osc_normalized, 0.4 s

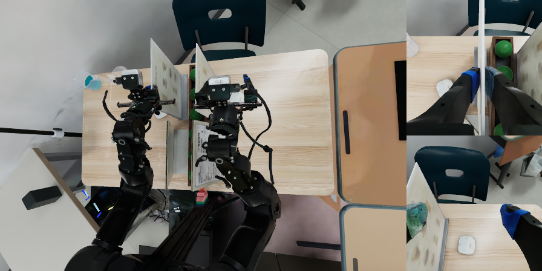R 473 -159 366, 92 -4 -39, -2 -100 6, 76. L 474 68 331, 73 4 -68, 2 -100 -4, 3. Camera 298 -203 850, 5 22 -97, 0 -97 -22

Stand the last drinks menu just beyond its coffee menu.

[0.000, 0.000, 0.000, 0.000, 0.000, 0.000, -0.68, -0.009, -0.052, -0.175, 0.003, 0.004, -0.012, 1.00]
